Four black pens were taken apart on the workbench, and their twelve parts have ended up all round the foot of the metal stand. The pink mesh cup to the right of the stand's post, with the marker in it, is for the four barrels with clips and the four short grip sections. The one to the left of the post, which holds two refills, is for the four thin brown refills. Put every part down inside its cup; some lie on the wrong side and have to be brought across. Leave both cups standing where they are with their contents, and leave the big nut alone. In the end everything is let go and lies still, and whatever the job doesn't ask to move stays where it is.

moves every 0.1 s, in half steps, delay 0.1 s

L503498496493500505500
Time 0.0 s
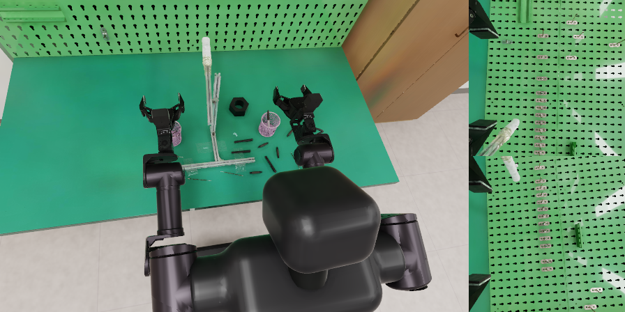C565 R577708428478496597597509522112e602709288 L457703404481490598598499519112e478713263

L505496493486500511500
L521506476473500521460e446496473
L536524460462500529460e433492466
L556544446451510539460
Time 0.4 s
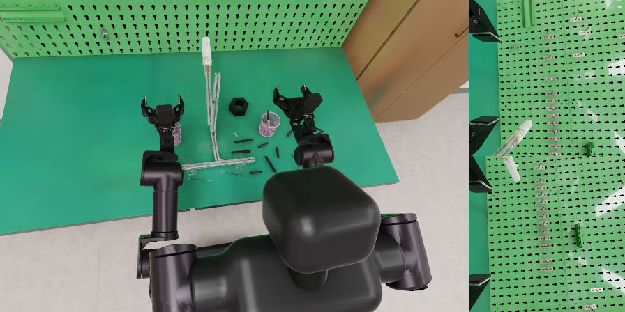C565 R577708428478496597597509522112e602709288 L460706399480508598597516519087e471712260

L563558437444514544460
L562562435442518544460
L565560439443524542463
L560560443443528542478
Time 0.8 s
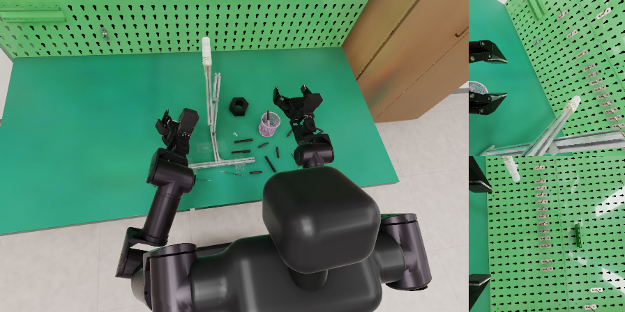C565 R577708428478496597597509522112e602709288 L471721385483544588587548492033e460708262

L560560444443532540491
L557560446446538536500
L553560447446542534500
L545564448445546532500
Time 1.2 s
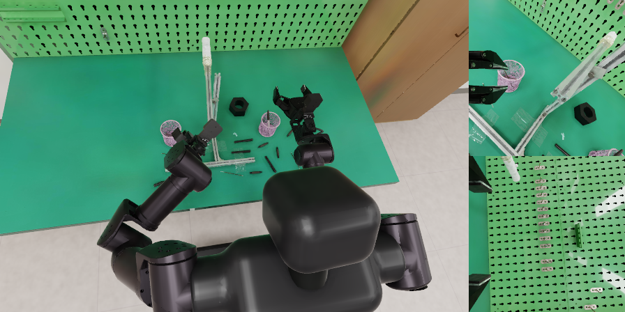C565 R577708428478496597597509522112e602709288 L484737372489575565565555448025e450696276

L545564450446548528500
L534564452450548525500
L538566452451552521500
L534570454452552515500
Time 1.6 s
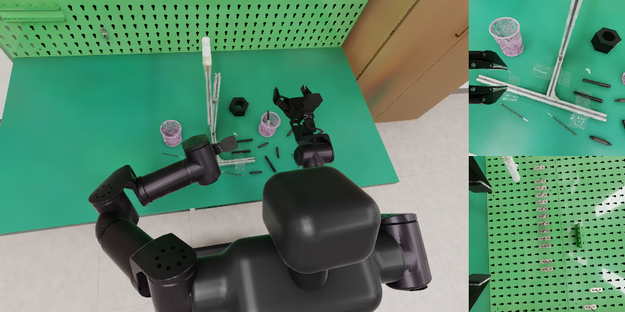C565 R577708428478496597597509522112e602709288 L495753359496594533532532411025e446680292

L533570458455550510500
L521562465464542505500
L513554474473534503500
L505536487481522502500e520482522
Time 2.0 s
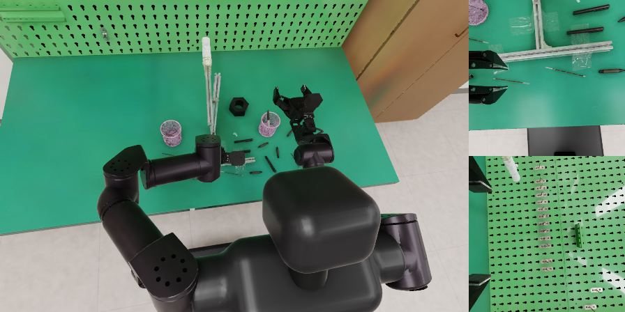C565 R577708428478496597597509522112e602709288 L502766350500600505500505400025e450671302

L501522494487516502500e515486517
L497508504496508501500
L495504503
hold
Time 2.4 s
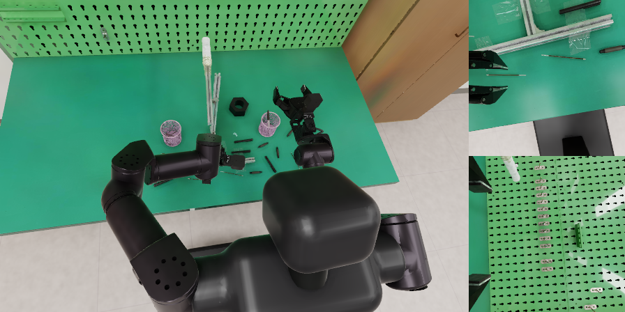C565 R577708428478496597597509522112e602709288 L502769349500600500494500400025e452669304

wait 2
L504516503
L507532504
L510558502
L510578502498498500500
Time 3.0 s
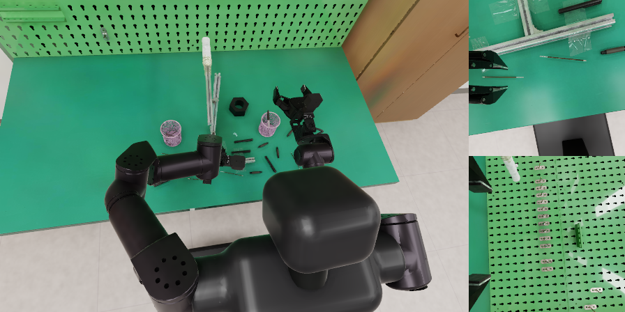C565 R577708428478496597597509522112e602709288 L504775351500600501493501400025e455672304

L505574497
L501562494
L501540496
L501526494
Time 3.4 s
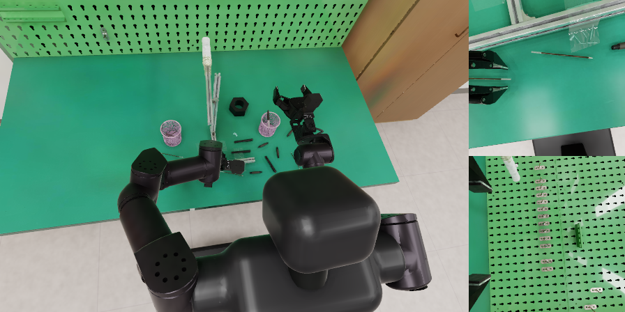C565 R577708428478496597597509522112e602709288 L504787351500600500494500400025e461679304

L500516498
L500512498
L500506498
hold
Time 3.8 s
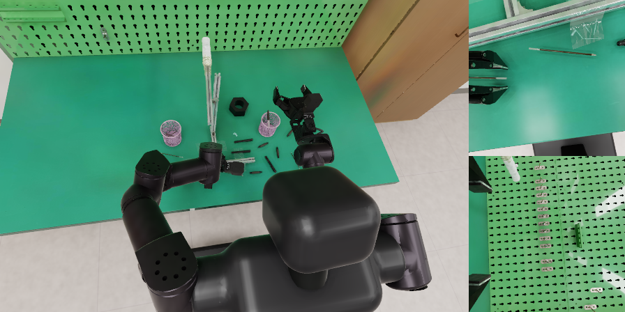C565 R577708428478496597597509522112e602709288 L505789351500600500494500400025e462680303

hold
hold
L500504498
L500506500
L500504500
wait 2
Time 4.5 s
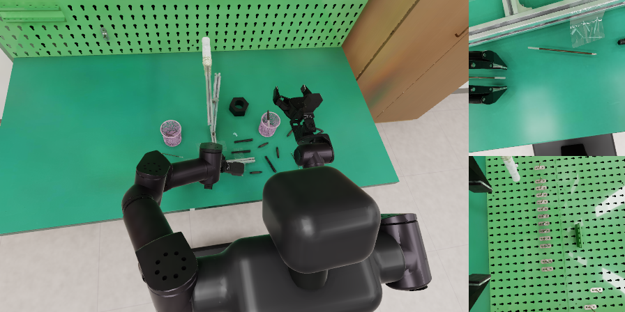C565 R577708428478496597597509522112e602709288 L505790351500600500494500400024e463681303

hold
L498504500
L498506500
L498504500
L498504498
L498504498
L498504498
L498504498
L498504498
L498504498
L498504498
L498504498
L498504498
L498504498
L498504498
L498504498
L498504498500500500476
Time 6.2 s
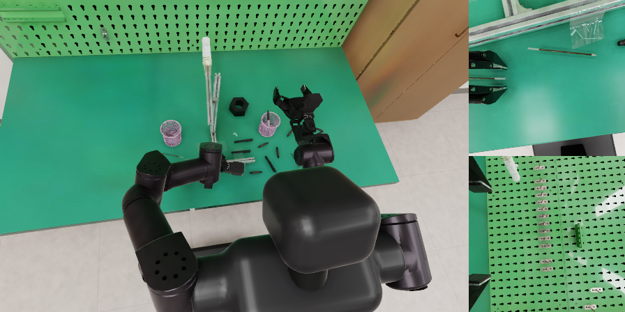C565 R577708428478496597597509522112e602709288 L505790351500600500494500400024e463681303

L498502498500500500476
L498502498500500500485
hold
hold
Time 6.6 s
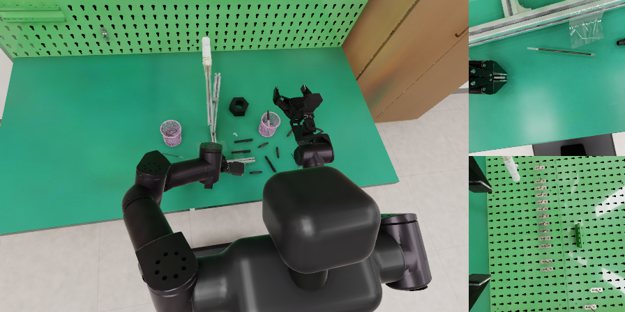C565 R577708428478496597597509522112e602709288 L505790351500600500494500400002e462680303

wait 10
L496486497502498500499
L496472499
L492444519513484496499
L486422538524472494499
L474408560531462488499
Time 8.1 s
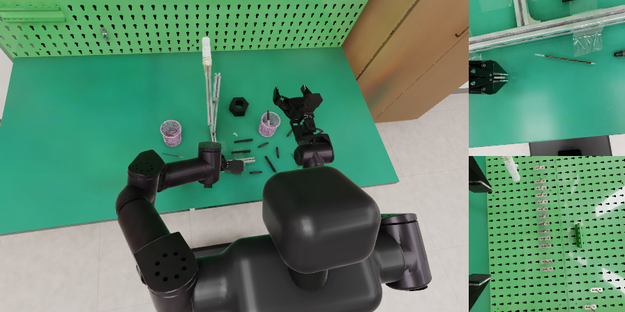C565 R577708428478496597597509522112e602709288 L502781354500600509505509401002e456678301

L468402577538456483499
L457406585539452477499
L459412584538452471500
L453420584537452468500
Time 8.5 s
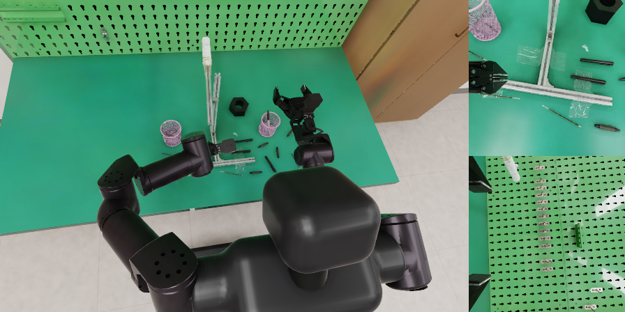C565 R577708428478496597597509522112e602709288 L496764369507594535535530411000e447678295

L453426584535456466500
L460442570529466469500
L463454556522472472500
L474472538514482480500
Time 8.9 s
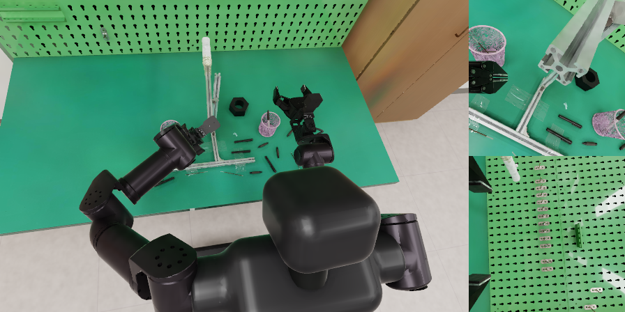C565 R577708428478496597597509522112e602709288 L488750385513580558565537434000e442682286

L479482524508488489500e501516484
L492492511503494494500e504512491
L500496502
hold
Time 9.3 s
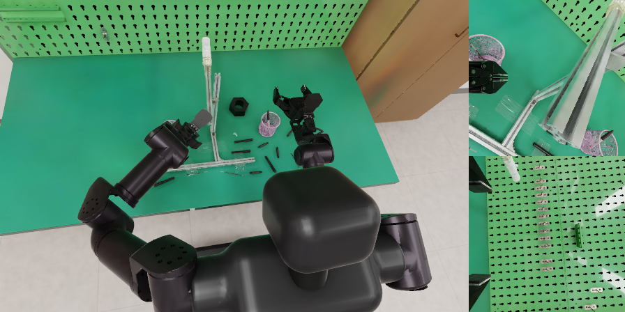C565 R577708428478496597597509522112e602709288 L484747389514576564572536441000e441685283

L502496502
L502496502
L500496502
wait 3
L511498494500500500524
L521500488500500500524
L550512473498504502518
L573524461496506501505
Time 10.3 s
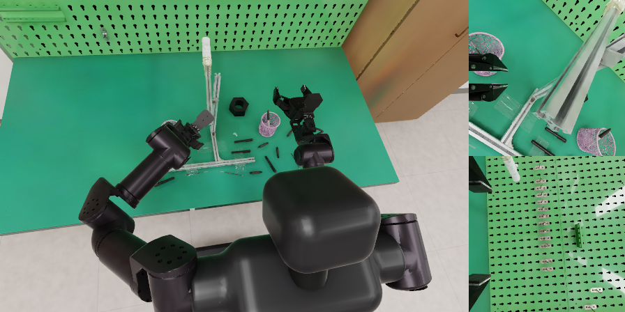C565 R577708428478496597597509522112e602709288 L488747387513576564572536441022e443686284

L598538448484524507500
L603546441475540515500
L602542447472550517500
L598542450473554515500
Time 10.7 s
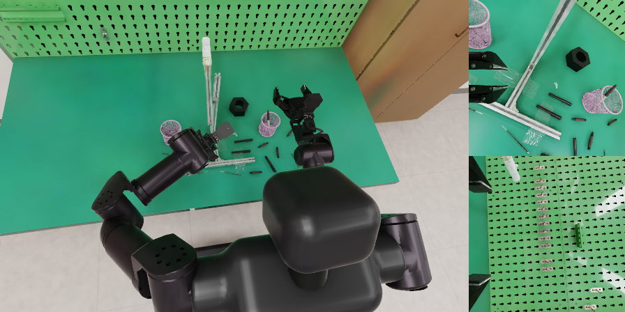C565 R577708428478496597597509522112e602709288 L509756375522586545552529420023e449685291

L591544453473556513500
L588544454472558509500
L580546457475556505500
L573548461479554502500
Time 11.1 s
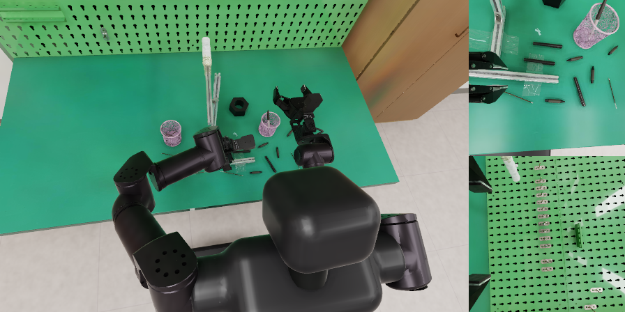C565 R577708428478496597597509522112e602709288 L528765365531594515513512402023e459680301

L557548468482544500500
L544544474486536499500
L525532487492524498500
L511524494494514499500
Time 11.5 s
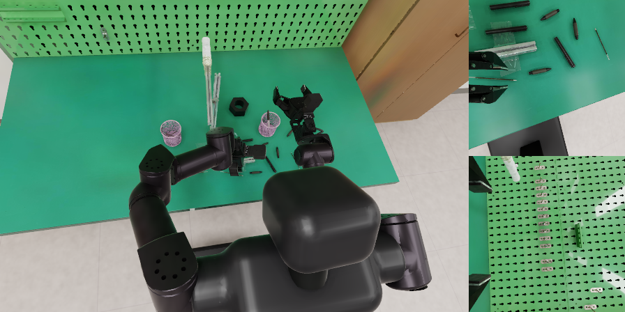C565 R577708428478496597597509522112e602709288 L539773359534594496485501401023e469680306

L503514496496506501500
L501508496
L498504498
L498504498
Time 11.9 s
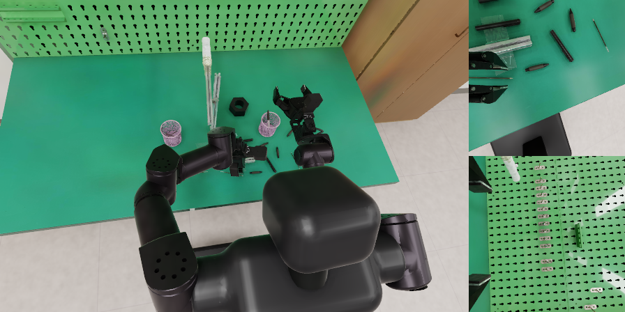C565 R577708428478496597597509522112e602709288 L539774359534594494483500401023e472680307

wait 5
L502512500
L504522501
L507540497502498498500
L509554496
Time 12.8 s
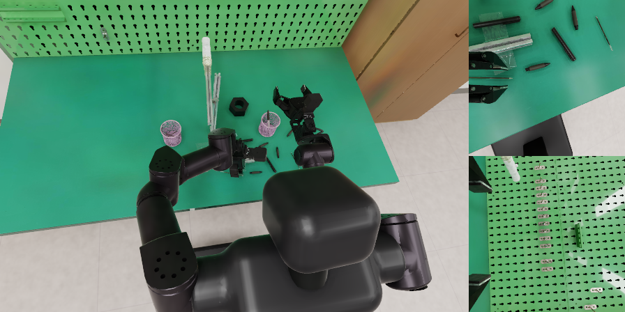C565 R577708428478496597597509522112e602709288 L540778359534594495483500401023e474682306

L510552492
L509542496
L506526499
L502518498
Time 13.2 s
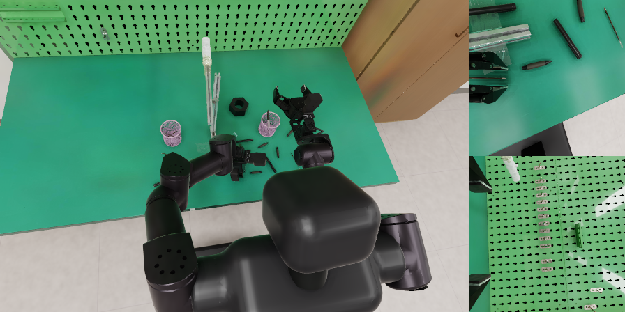C565 R577708428478496597597509522112e602709288 L541788358534594495484501401023e480686304

L502510498
L500508498
L500506500500500500477
L500506498500500500476
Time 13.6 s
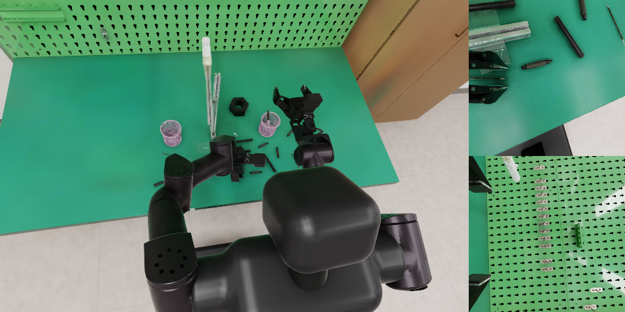C565 R577708428478496597597509522112e602709288 L541788358534594495484501401019e482687304

L498500500500500500486e507508495
hold
hold
hold
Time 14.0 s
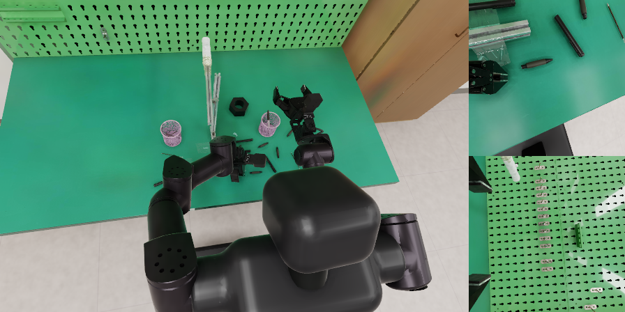C565 R577708428478496597597509522112e602709288 L541788358534594495483501401001e481687303

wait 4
L500488498
L501478496502498500499
L487462495508484502499
L471452490512474502499
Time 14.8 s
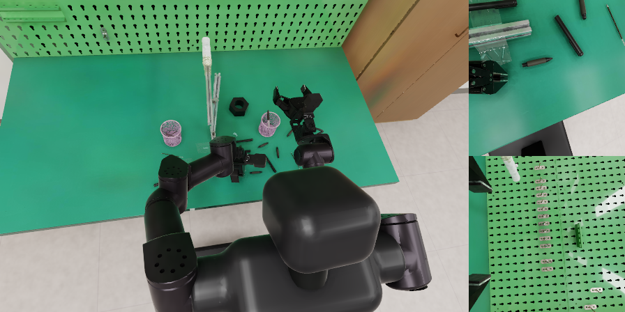C565 R577708428478496597597509522112e602709288 L540785357533595499490502401001e474687302

L447438508516464501499
L435428532522456500499
L423426552525450497499
L423428558524450492499
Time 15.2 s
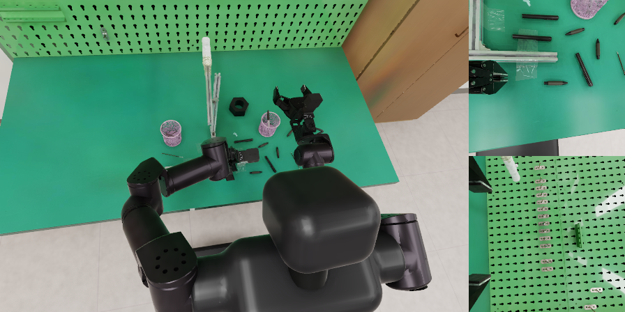C565 R577708428478496597597509522112e602709288 L526772363528593523521517404001e459686297

L420432566524450491499
L421436568527450487499
L423442569528452483499e476530448
L424448565526454481499
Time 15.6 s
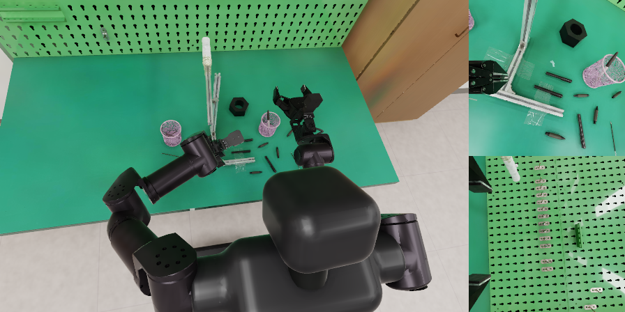C565 R577708428478496597597509522112e602709288 L509758378522584550555532423002e451688289

L439460551522462482499
L451470543517470485499
L470480529512482490499
L480488519507490493499
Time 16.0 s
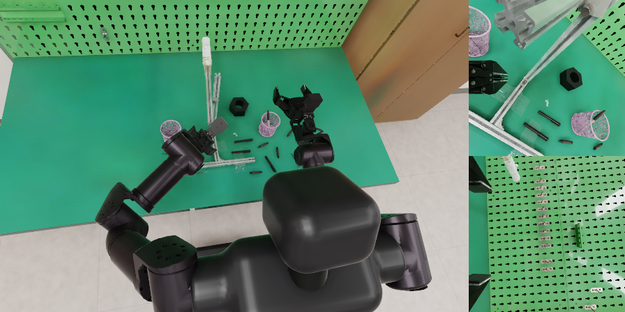C565 R577708428478496597597509522112e602709288 L499752386517575564572535440002e449692283

L492496509503496496499
L495498503
hold
hold
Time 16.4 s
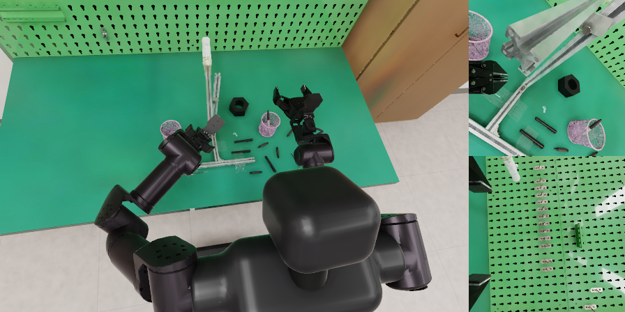C565 R577708428478496597597509522112e602709288 L497751388517573566575534443002e449693281

L496496511503496496499
L490492520505492493499
L472482537513482488499
L456474546520476483499
L437466561525470474499
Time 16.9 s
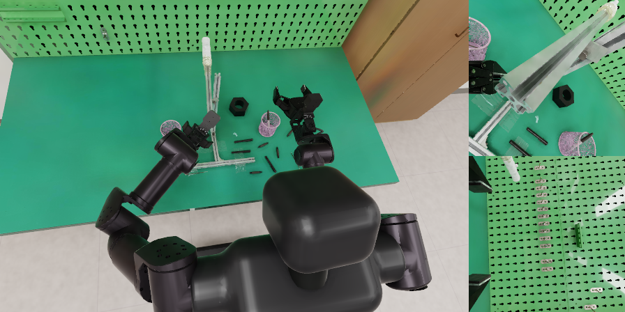C565 R577708428478496597597509522112e602709288 L492747395515565575583533455002e450695280

L423462570529466469499
L419466572529468469499
L423472569528472471499
L432480564526476472499
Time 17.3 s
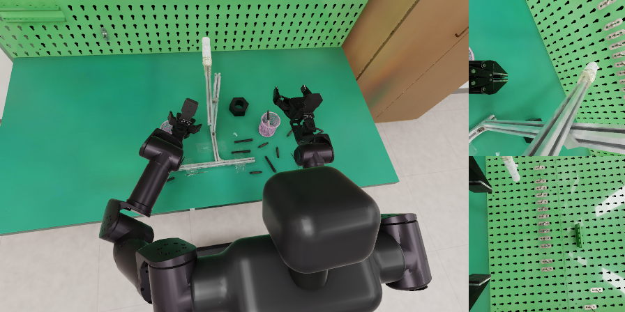C565 R577708428478496597597509522112e602709288 L476738410509544589596520481002e454698279

L439486559524480472499
L452498550519484475499
L457506543518486479499
L476524518513492484499
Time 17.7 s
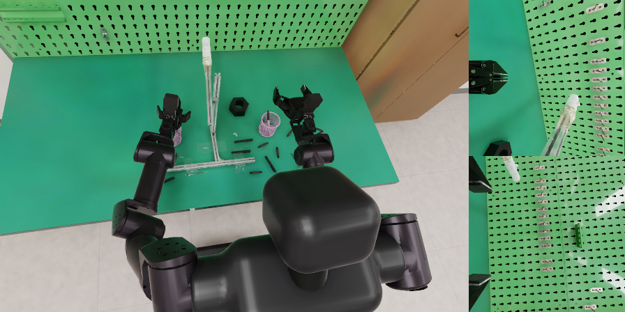C565 R577708428478496597597509522112e602709288 L467737420505529595600506493002e459699282

L489542496508494489499
L496562471503498494499
L501580451
L498578449
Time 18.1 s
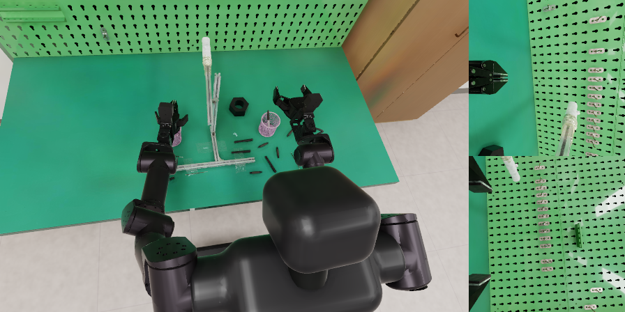C565 R577708428478496597597509522112e602709288 L464745418504523597600500496002e465701284

L503570456
L502552468
L503544472
L503528482
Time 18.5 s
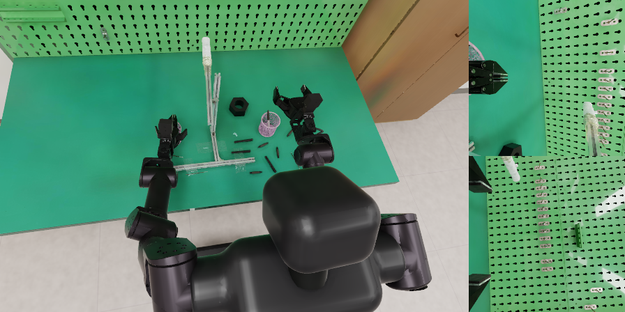C565 R577708428478496597597509522112e602709288 L464758409504523597600500496002e467703281

L504520489
L505508497500500500515
L504502499500500500515
L504498501500500500511
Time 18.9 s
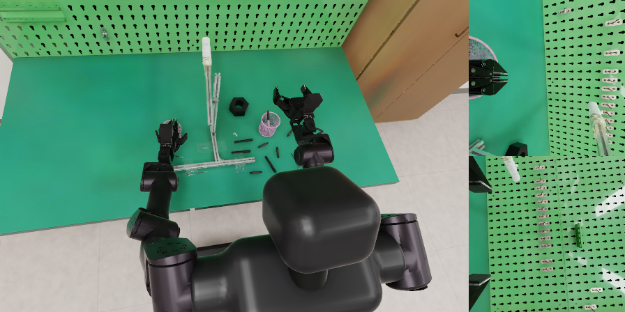C565 R577708428478496597597509522112e602709288 L464761407504524597600500496008e469704281

hold
hold
hold
hold
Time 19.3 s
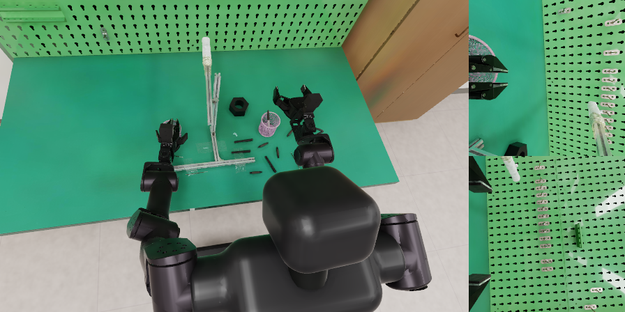C565 R577708428478496597597509522112e602709288 L464761408504524597600500496015e468704280

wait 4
L499488506
L500476512
L504462509489496486500
L508458502477490471500
L516462472469482461500
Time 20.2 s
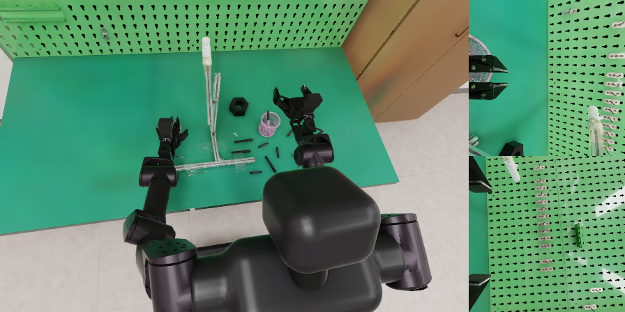C565 R577708428478496597597509522112e602709288 L465756409503534594599488501015e465705276

L521480447461476451500
L526498430457470449500
L519506424455464448500
L523516423453458448500
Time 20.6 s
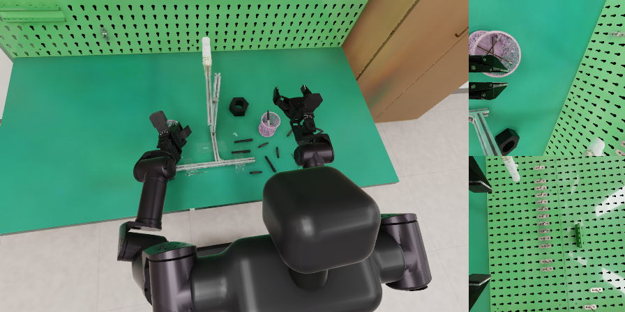C565 R577708428478496597597509522112e602709288 L470756395501563578585459532015e465708269

L519522424452450452500
L523526425454446456500e555518490
L523530425453444460500e549514491
L519536424451442468500
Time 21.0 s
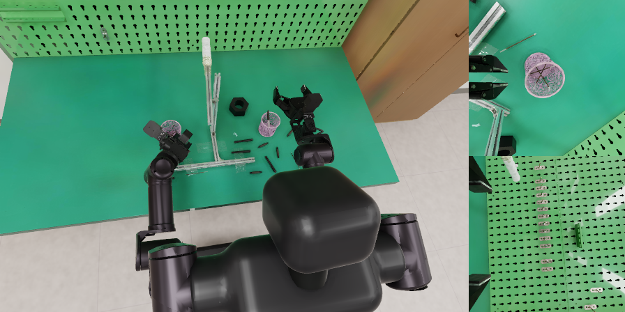C565 R577708428478496597597509522112e602709288 L473762378499587549549457576015e476712267

L527536426453438470500
L528538428458438477500
L526540432458442484500e516500501
L523540445463454489500
